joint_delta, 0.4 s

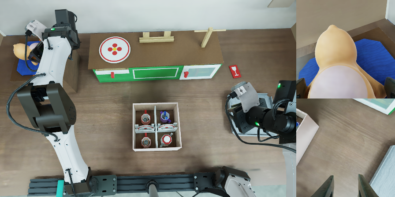R joints -17 59 62 -69 -21 -39, 228 -254 230, 45 23 -86, 45 -89 -1, 22. L joints 4 132 120 -52 -62 -47, 500 442 205, 12 90 -41, 94 -23 -24, 85. Camera 68 28 791, 35 -1 -94, -3 -100 0

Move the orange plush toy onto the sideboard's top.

R500500500500500500501 L506487488519515522501
